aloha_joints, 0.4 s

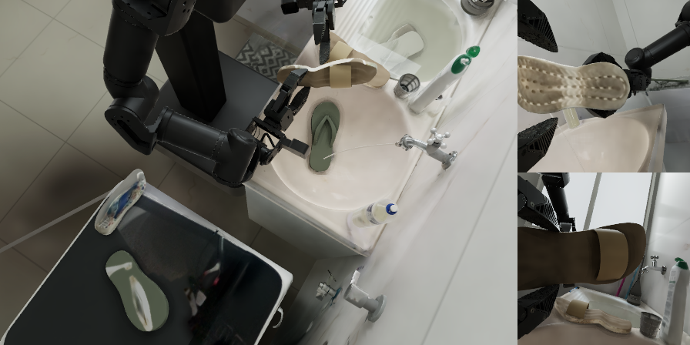R joints 11 -27 10 -99 -62 59 60, 238 -22 159, 8 99 14, 21 12 -97, 80. L joints -6 68 -71 -121 -80 12 28, 246 21 171, 41 -91 -5, 25 16 -96, 95. Camera 377 -528 996, -13 23 -96, 85 52 1
[-0.109, 1.183, -1.237, -2.111, -1.390, 0.212, 0.496, 1.00, 0.198, -0.466, 0.174, -1.723, -1.088, 1.038, 1.048, 0.85]

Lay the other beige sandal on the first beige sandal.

[-0.083, 1.179, -1.209, -2.107, -1.395, 0.202, 0.496, 1.00, 0.191, -0.466, 0.169, -1.725, -1.091, 1.041, 1.049, 0.68]
